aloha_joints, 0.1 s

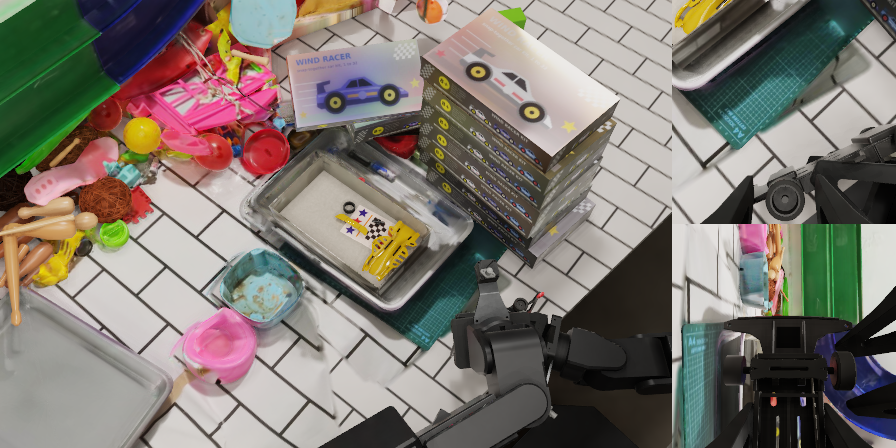R joints 9 22 48 -108 82 -4 20, 300 -6 85, 86 50 0, 0 0 100, 36. L joints 49 -26 -95 130 31 68 -73, 311 21 128, 46 -32 -83, -58 -82 -1, 33. Camera 122 459 1151, 38 -34 -86, -67 -74 0
[0.858, -0.451, -1.659, 2.269, 0.545, 1.180, -1.272, 0.33, 0.151, 0.381, 0.832, -1.885, 1.433, -0.069, 0.351, 0.36]

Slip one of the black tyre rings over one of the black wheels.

[0.901, -0.441, -1.657, 2.299, 0.529, 1.208, -1.342, 0.34, 0.150, 0.379, 0.831, -1.893, 1.429, -0.060, 0.355, 0.00]
